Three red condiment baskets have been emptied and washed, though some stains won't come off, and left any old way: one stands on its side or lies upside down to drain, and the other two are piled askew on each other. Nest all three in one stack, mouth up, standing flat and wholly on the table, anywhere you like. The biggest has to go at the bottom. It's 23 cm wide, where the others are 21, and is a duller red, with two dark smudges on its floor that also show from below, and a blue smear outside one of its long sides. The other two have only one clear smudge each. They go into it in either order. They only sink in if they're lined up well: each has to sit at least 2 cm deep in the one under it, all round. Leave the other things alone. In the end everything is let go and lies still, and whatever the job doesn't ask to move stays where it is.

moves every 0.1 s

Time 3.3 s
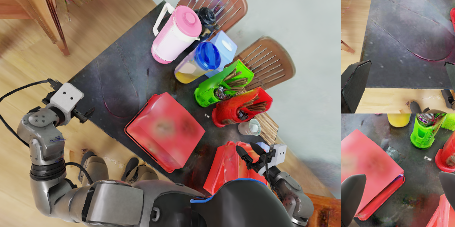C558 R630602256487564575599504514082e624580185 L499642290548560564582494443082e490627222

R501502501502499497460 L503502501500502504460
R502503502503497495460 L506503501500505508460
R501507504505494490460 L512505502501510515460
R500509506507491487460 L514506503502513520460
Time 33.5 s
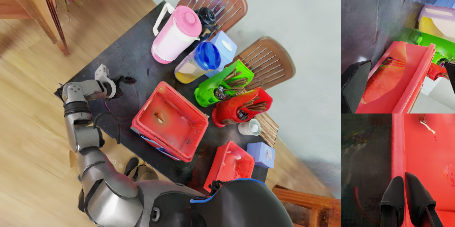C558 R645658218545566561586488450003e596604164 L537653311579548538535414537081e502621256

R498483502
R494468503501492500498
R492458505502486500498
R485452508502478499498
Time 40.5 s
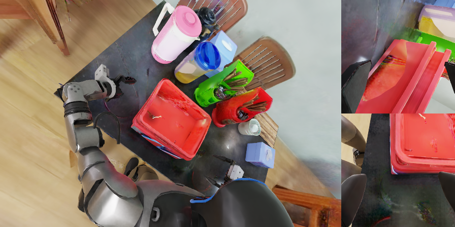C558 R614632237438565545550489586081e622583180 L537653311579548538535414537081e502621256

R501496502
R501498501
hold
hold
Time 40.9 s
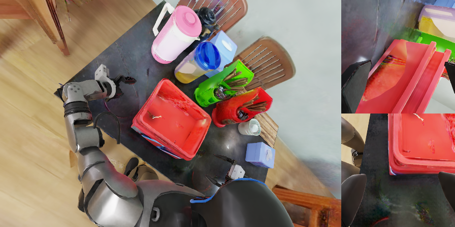C558 R615631237438564545550488585081e622583180 L537653311579548538535414537081e502621256

hold
hold
hold
hold
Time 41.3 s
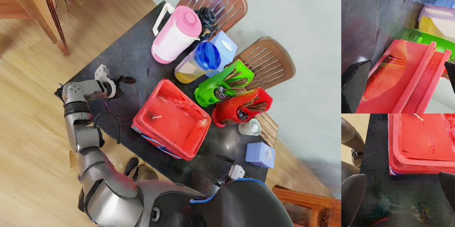C558 R615631238438564545550488585081e622583180 L537653311579548538535414537081e502621256

hold
hold
hold
hold
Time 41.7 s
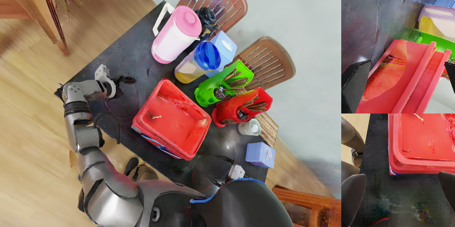C558 R615631237438564545550488586081e622583180 L537653311579548538535414537081e502621256

hold
hold
hold
hold
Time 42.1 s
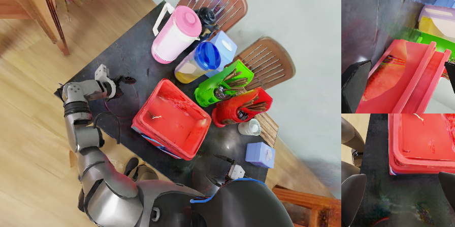C558 R615631237438564545550488586081e622583180 L537653311579548538535414537081e502621256

done
